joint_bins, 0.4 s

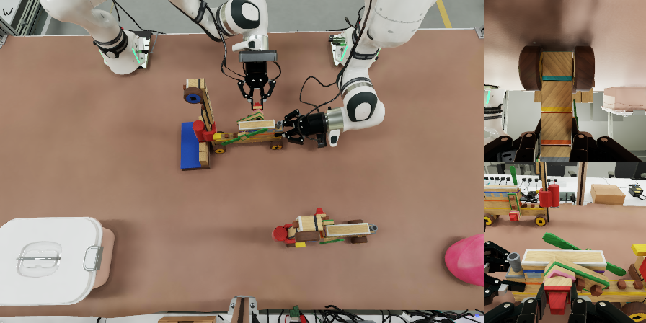R joints 43 34 39 -111 -94 106 132, 331 65 158, 86 2 -51, 5 -100 4, 31. L joints -36 27 14 -140 -112 105 -15, 395 141 96, 5 -97 -25, 100 5 1, 32. Camera 830 28 933, -35 -2 -94, 0 100 -2

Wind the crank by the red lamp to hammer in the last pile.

132 140 123 131 120 128 137 1 128 128 128 128 128 128 128 1
